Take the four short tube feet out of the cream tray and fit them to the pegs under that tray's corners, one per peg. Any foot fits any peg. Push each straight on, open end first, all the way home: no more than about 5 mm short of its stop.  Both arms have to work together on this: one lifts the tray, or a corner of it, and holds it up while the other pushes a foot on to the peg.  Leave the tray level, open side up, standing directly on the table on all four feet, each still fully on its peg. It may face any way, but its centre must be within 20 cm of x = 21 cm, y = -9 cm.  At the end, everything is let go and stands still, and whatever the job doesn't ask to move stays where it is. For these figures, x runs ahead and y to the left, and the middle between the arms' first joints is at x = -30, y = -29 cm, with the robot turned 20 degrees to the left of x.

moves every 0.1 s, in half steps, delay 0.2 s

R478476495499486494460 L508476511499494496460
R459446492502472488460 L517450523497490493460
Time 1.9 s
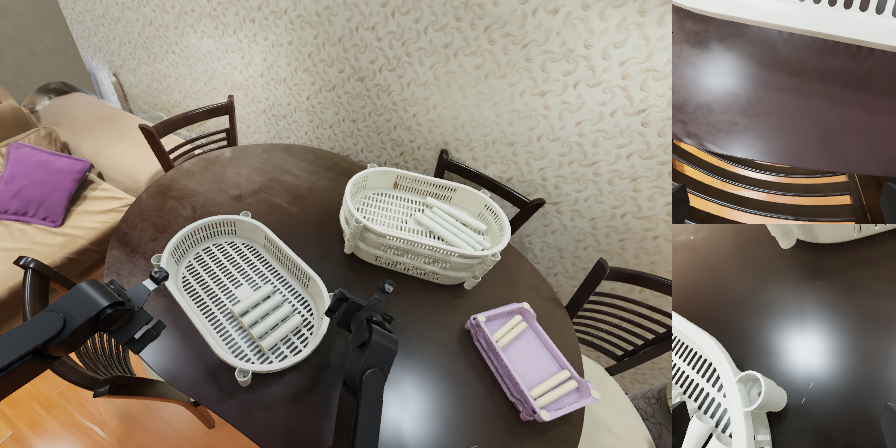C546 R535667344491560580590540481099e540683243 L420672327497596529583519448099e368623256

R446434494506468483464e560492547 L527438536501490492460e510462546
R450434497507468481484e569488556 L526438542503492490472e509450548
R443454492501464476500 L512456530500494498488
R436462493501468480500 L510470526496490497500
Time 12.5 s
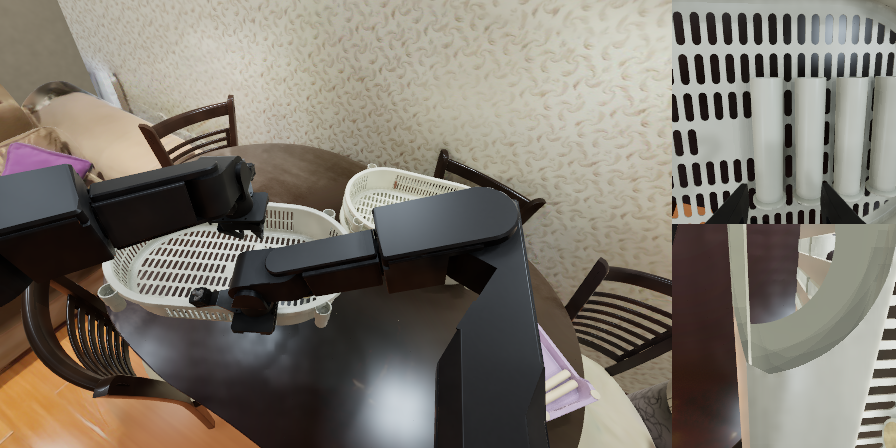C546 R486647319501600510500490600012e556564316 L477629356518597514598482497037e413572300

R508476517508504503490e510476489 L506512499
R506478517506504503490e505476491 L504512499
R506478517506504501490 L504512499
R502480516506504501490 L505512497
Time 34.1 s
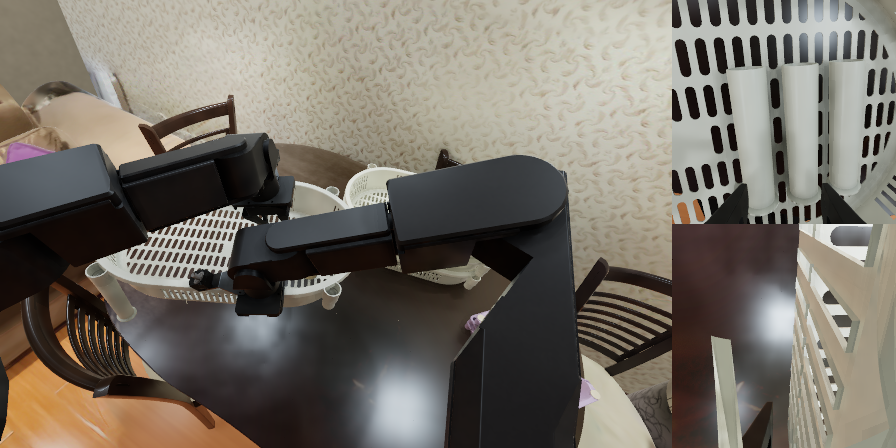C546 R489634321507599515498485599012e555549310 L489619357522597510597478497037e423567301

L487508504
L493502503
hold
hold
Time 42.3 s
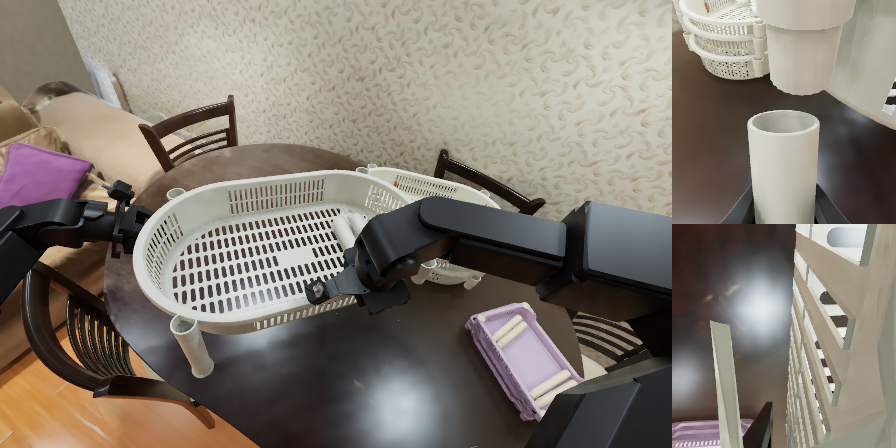C546 R530618318502599516462486592012e598548288 L438631357590535527529498404026e377612275

R511490510 L512490500
R509492509 L506488499
R509492509 L504488499
R509492507 L504488499
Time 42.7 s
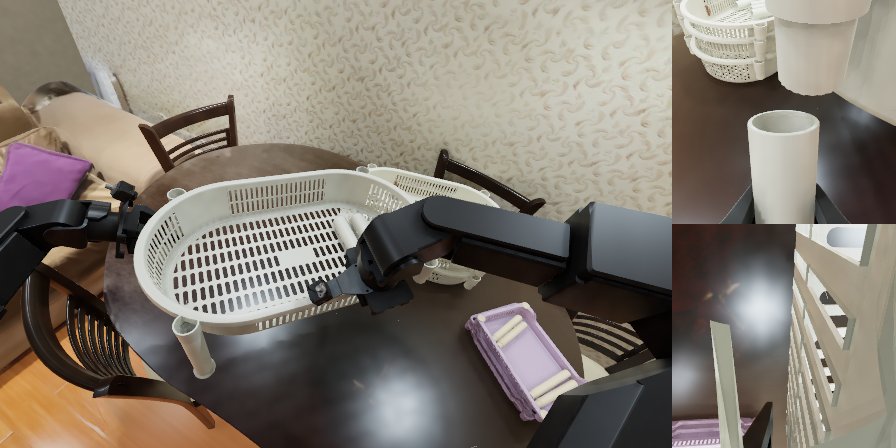C546 R531618318502599516462486591012e599548287 L440632357590534526529499404026e378613276

R509492509 L504488499
R505494507 L504490499
R504498503 L504494501
L502496500
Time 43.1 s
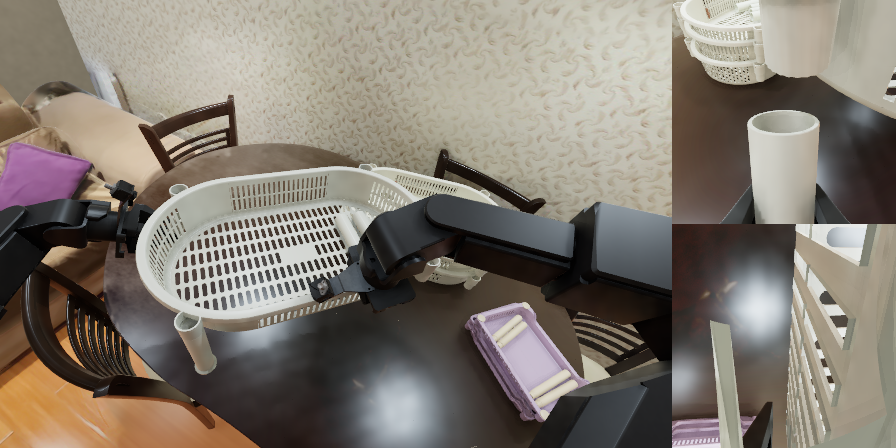C546 R531617319502598518463484592012e599548287 L440631357591533526528499404026e378613276

hold
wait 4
L508484503
L515470506504500499490
L516472502
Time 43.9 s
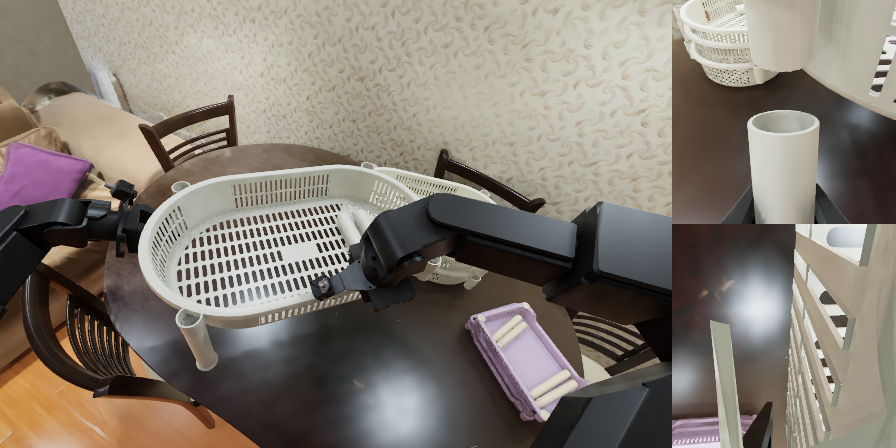C546 R532617319502598518464484592012e600548286 L441630357591532527529499404026e378613276

L512472502
L506476503
L502482502
L506490503
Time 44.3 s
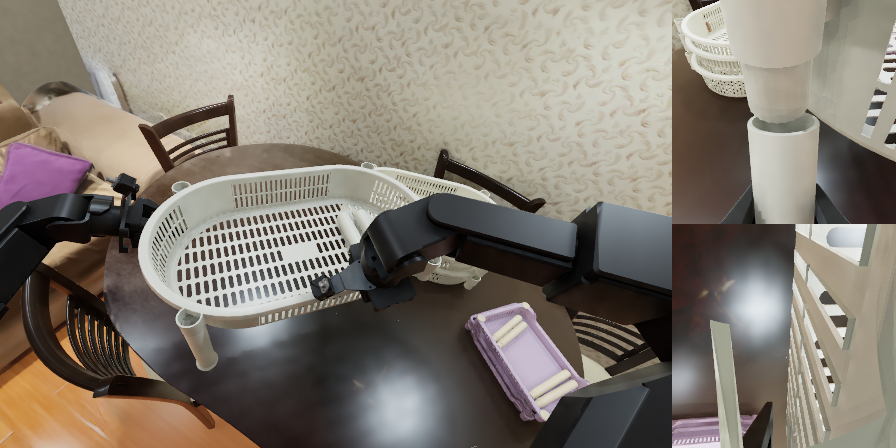C546 R532617319502598518464484592012e600548286 L443625357591531527528501404026e378612276

L508492503
L512492504
L514492504
L510494501502502498490
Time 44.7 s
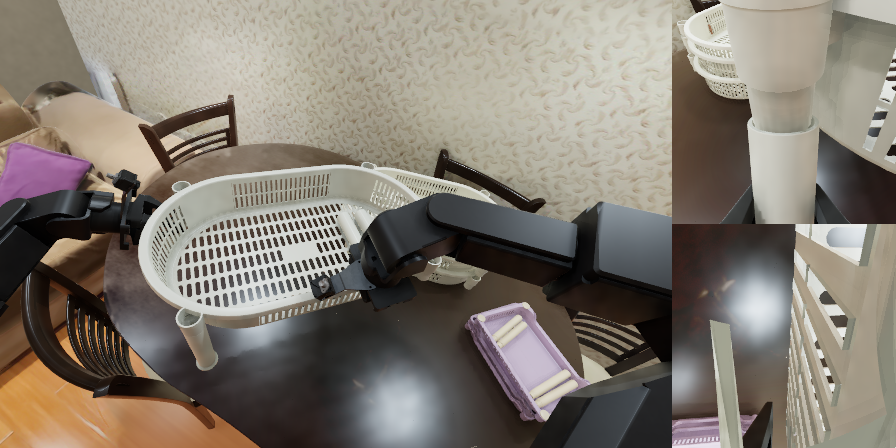C546 R532617319502598518464484592012e600548286 L444624358591531527529500404026e378611277

L508496501503502494490
L510498503504502486490
L514494504507502479490
L516502504506500475490
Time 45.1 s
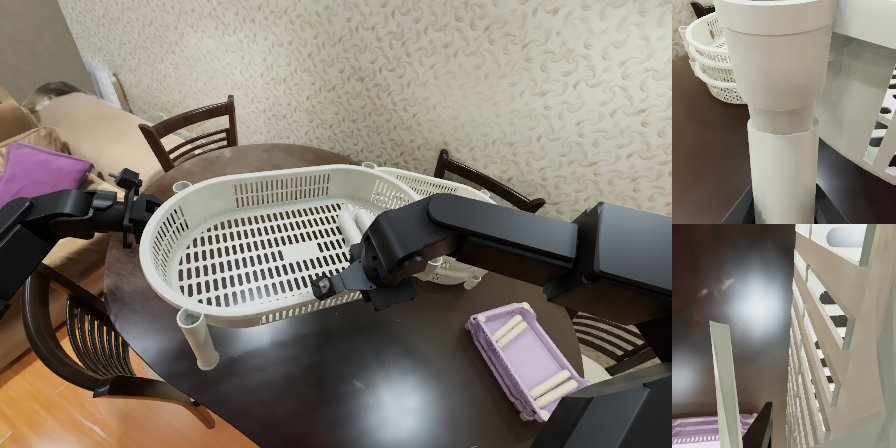C546 R532617319502598518464484592012e600548286 L445623358592528528529501404026e379612277

L514502502506500473490
L512502502506502471490
L512500504506502471490
L511500508504500474490
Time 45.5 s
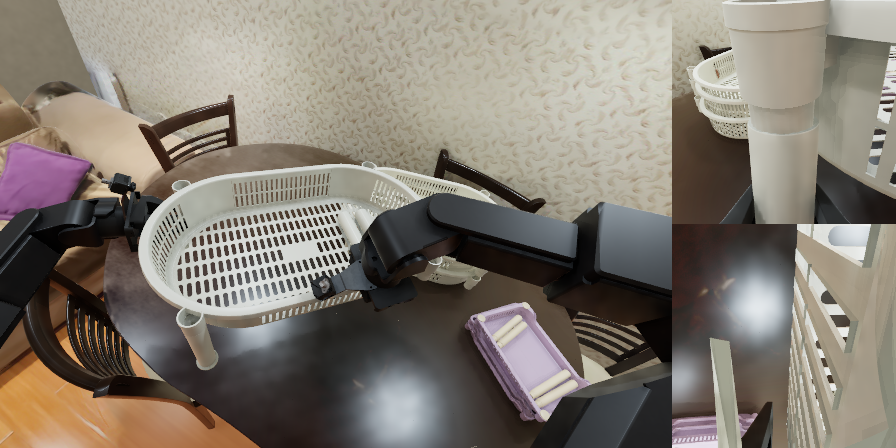C546 R532617319502598518464484592012e600548286 L447622358595509529529502404026e381619277

L509498505503500476490
R500502500496500497490 L503496505502500488490
R500502498492500497490 L502494502
R500502500494500497490 L500494502e492482503
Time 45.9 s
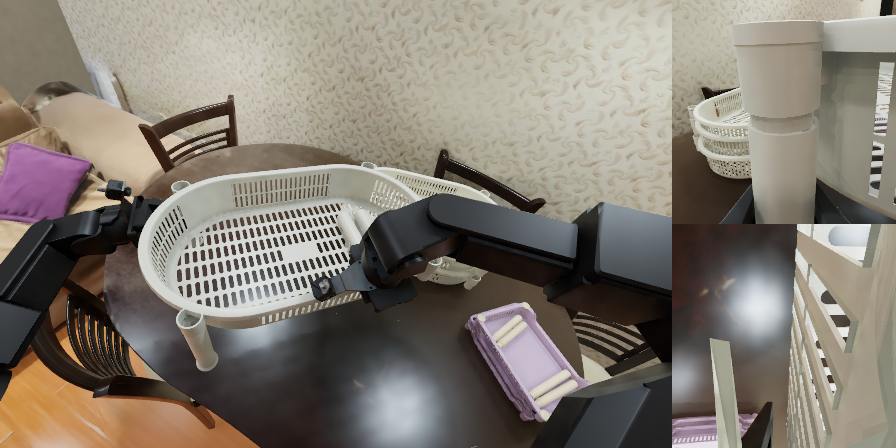C546 R532617319502598518464484592012e600548286 L449620359596491528528502404026e385626277

R500504502495500495490 L498496502e490480501
R500506498493498495490 L496492499
R498504500493498495490 L494478499
R500506498493498495490 L496476499
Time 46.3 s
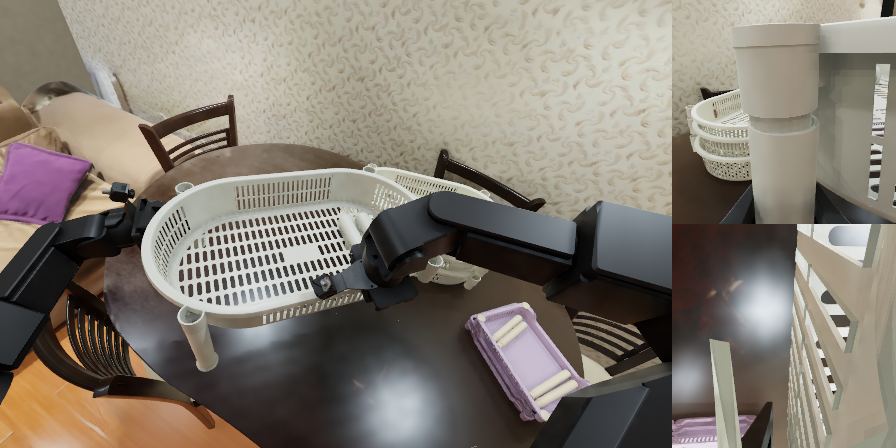C546 R532617319502599514464488593012e599548286 L449621359595491528528499404026e385625277

R498506500495498495490 L496476499
R498506498495498495490 L496476499
R500508498497498493490 L498476500
R500508498497498493490 L498478498
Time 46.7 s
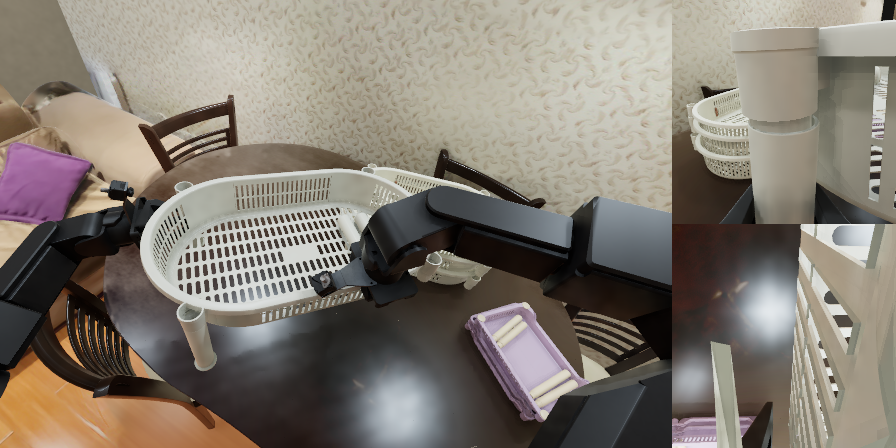C546 R532616319502599511464491593012e598547287 L449621359595491529529499404026e384625277

R499506496 L498476498
R500504498 L500476498
R503504496 L502476498
R503504496 L503480496
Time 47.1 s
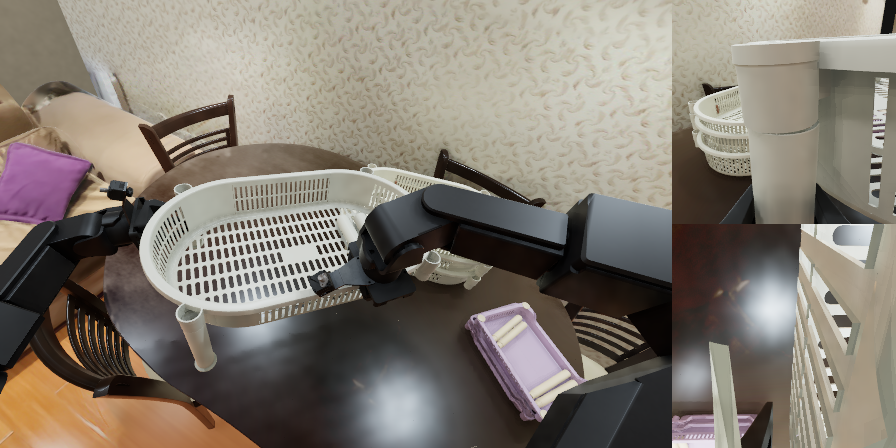C546 R532617319504599511464491593012e597547288 L448621360595492529529499404026e384624277

R503506496 L503482496
R503506496 L502486498
R503506496 L504488501
R501504496 L504492501
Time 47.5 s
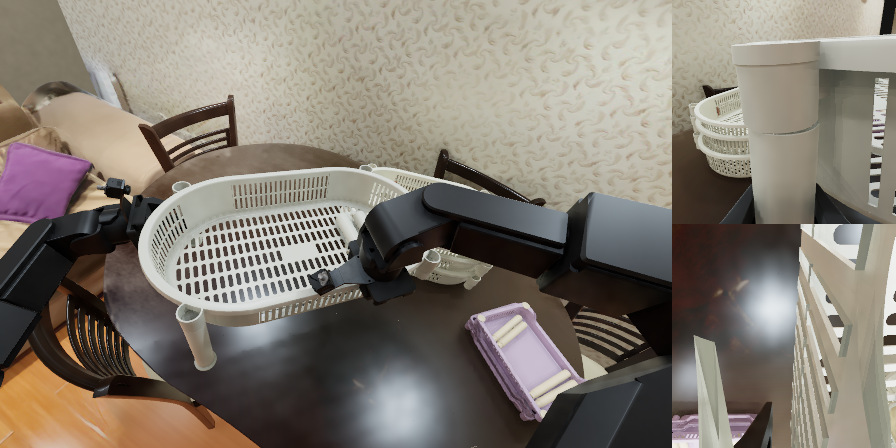C546 R532616319504599511464492593013e597547288 L448620359595492529529500404026e383623277

R501504496 L504496501
R499504496 L502496500
R498502498
R498502498
R498502498
hold
R498502498
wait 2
R498500498504500503490 L502500500
R498500500506500503490 L504502501
R498496500508498503490 L502504500500500498518
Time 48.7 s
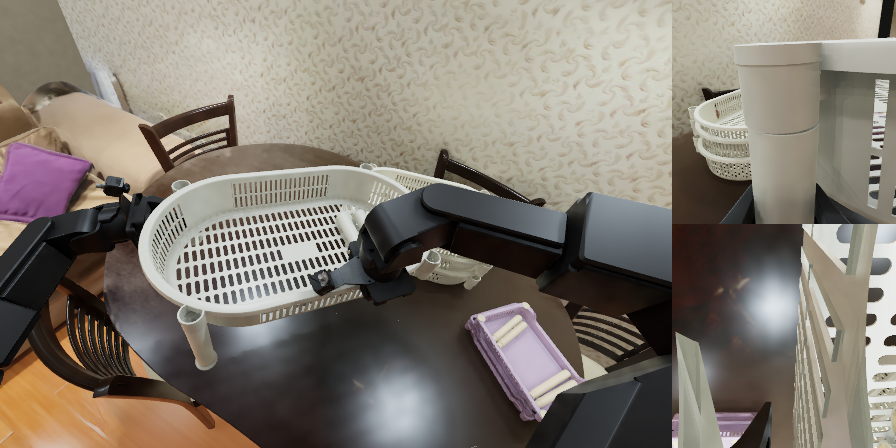C546 R532617319505599511465492593013e597547288 L448619359595491529529500404026e383623277

R498494502509498505490 L504508499500500500518
R498492500507500505490 L502510498498502500517
R496488501505502509488 L490528499495500503500
R495486505503502508488 L469528494493498503500
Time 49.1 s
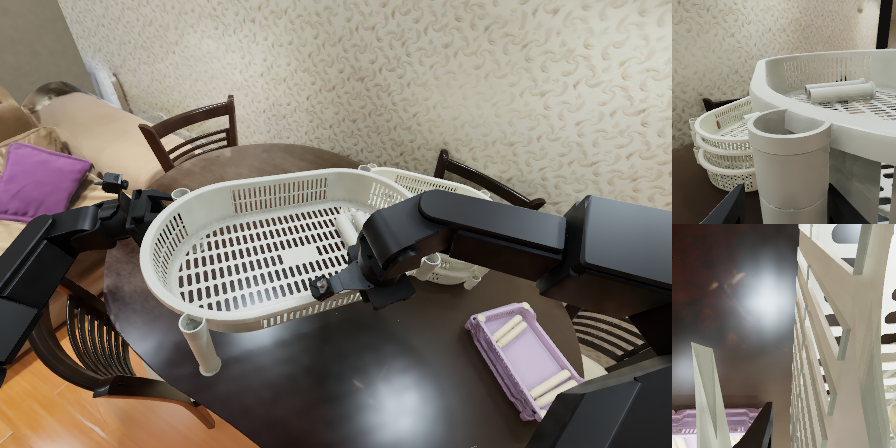C546 R533618319507599514463489592012e597547288 L449615359595488528528502404041e384623278

R497486508503502508488 L447526488493498505500
R493492507505504509490 L424526483482490510500
R491500507503508507490 L407530487469482516500
R492506503501506504490 L410546477462478527500e419436430
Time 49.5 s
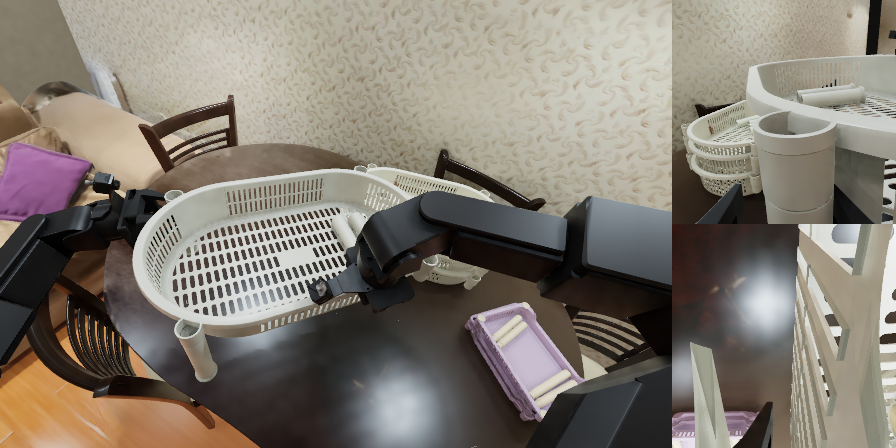C546 R531618318505599514462488592012e597547288 L446611356595484526526499403043e380620274

R488504502501506504490 L435550477456478526500
R486504502503504505490 L463552464458486528507
R484506502 L464542469460484525507
R480506499502502502490 L462540470458484522504
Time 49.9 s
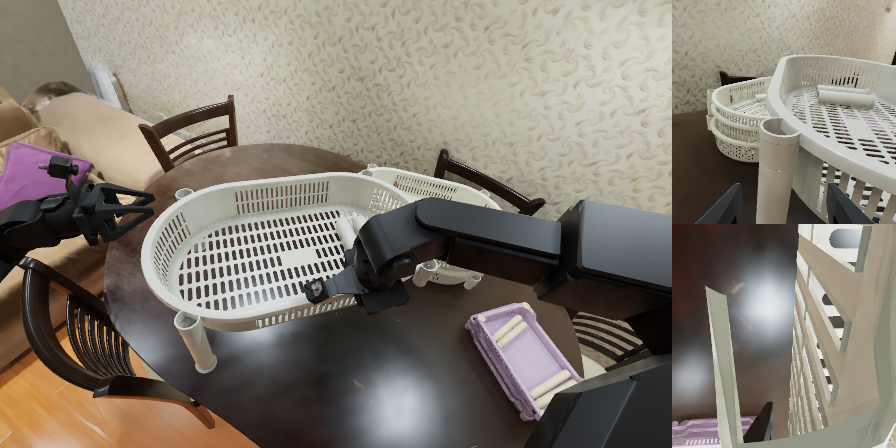C546 R531620318505599514467488594012e597548289 L434609353592502539539481410045e368609265

R480508499 L454540469458482522500
R478510499502504502490 L454542471460480523500
R478512499502506502490 L456542469461482521500
R474514498 L458546472459484520500
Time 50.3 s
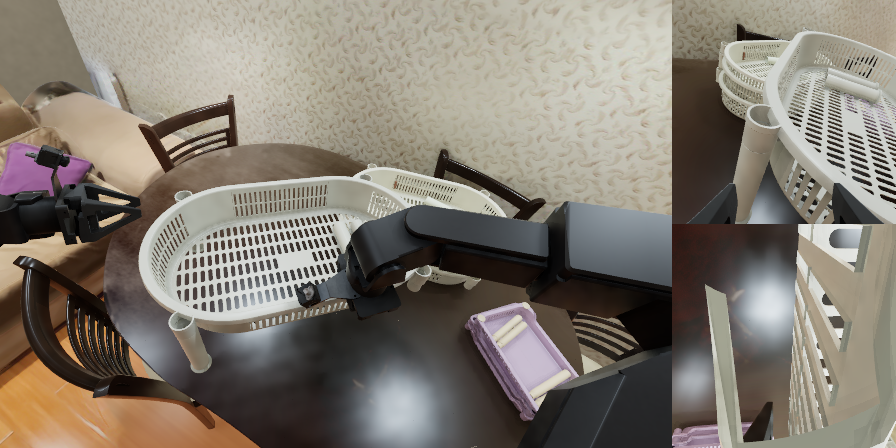C546 R528623318505599514469488594012e595549291 L430607349587519545549467419049e363601257

R472516498502504502490 L457548476458482522500
R470520498502506502490 L461550478458482522500
R468522496502506502490 L463552477461482521500
R468522496502504502490 L468554481461482521500
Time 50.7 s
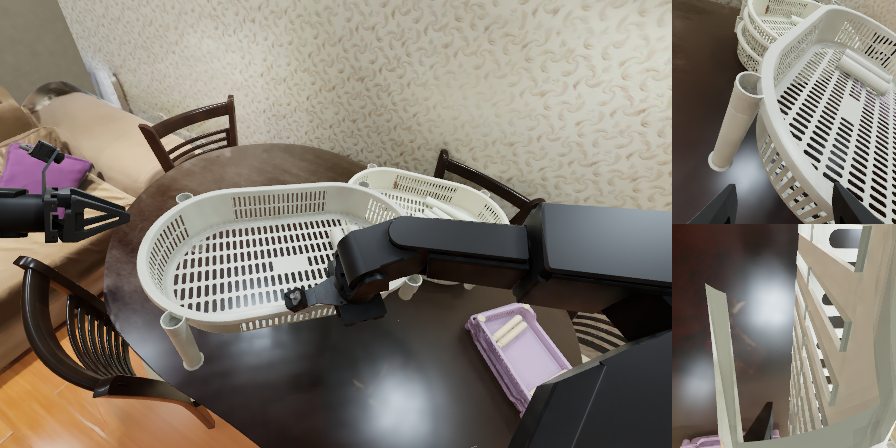C546 R524628316506599514474488596012e591550295 L427608344579542545561454436049e360594251

R468520496502504502490 L470554484458482522500
R470516500501504504490 L471546488459482520500
R474514500501504504490e483516520 L475542488461482521500e505496509
R478512501 L483542492461482521500e507498519
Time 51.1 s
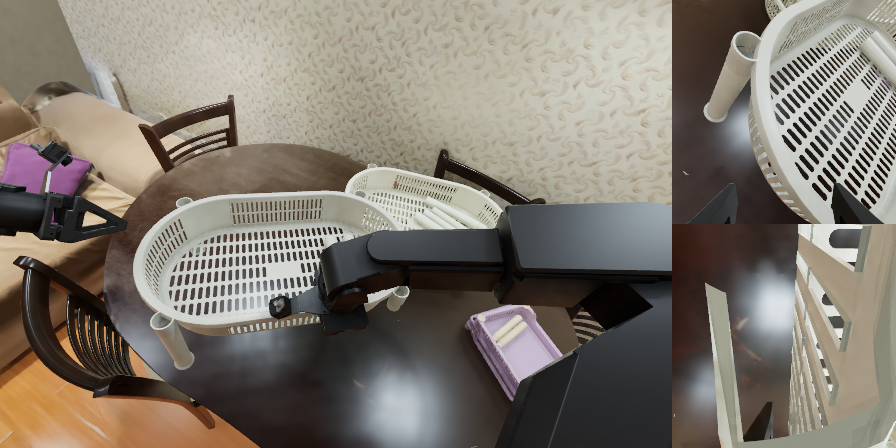C546 R519632315507599513478489597012e586551299 L426610341569559542572450452049e359589251

R474508500503502505490 L489534492463482517500
R469500504505502505490 L485530494465480519500
R471500504505500505490 L479532493465478521500
R475500505503500507490 L479538493462480523500
